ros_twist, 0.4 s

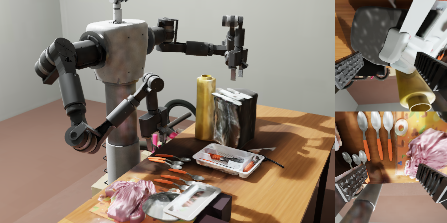R 397 -238 192, 6 6 -100, -1 -100 -6, 77. L 459 398 352, -1 -2 -100, -1 -100 2, 80. Camera 1299 -1473 894, -53 78 -34, 83 56 0

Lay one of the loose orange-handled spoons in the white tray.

right_twist: {linear: {x: -0.099, y: 0.245, z: -0.011}, angular: {x: 0.08, y: -0.12, z: 0.05}}
right_gripper: {position: 0.075}
left_twist: {linear: {x: 0.000, y: 0.000, z: 0.000}, angular: {x: 0.00, y: 0.00, z: 0.00}}
left_gripper: {position: 0.080}
